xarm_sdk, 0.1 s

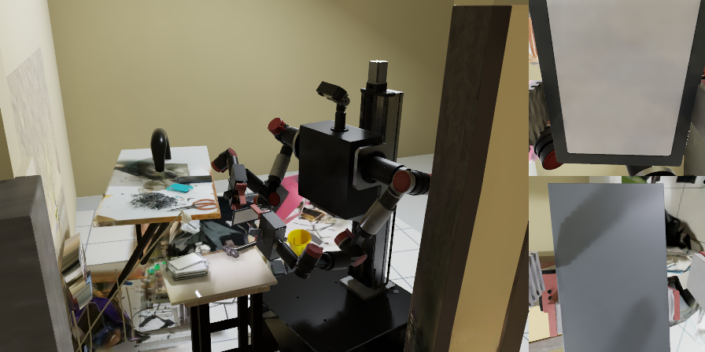R 476 -6 237, 34 85 -41, -5 -42 -91, 70. L 452 33 221, 1 -97 26, 0 26 97, 66. Base. Head -11 53. Camera 1206 1292 904, -50 -79 -34, -84 54 0
right.set_servo_cartesian([475.6, -5.7, 237.5, -114.4, -5.8, -19.0])
right.set_gripper_position(850)
left.set_servo_cartesian([452.0, 32.9, 221.4, 75.0, 0.0, 0.5])
left.set_gripper_position(803)
base.move(0.0, 0.0, 0.0)
head.move(-11.5, 52.6)

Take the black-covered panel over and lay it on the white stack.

right.set_servo_cartesian([476.2, -2.2, 237.2, -114.4, -5.8, -19.0])
left.set_servo_cartesian([451.9, 32.8, 221.2, 75.0, -0.1, 0.5])
left.set_gripper_position(670)
base.move(-0.1, 0.0, 0.0)
head.move(-11.4, 52.5)
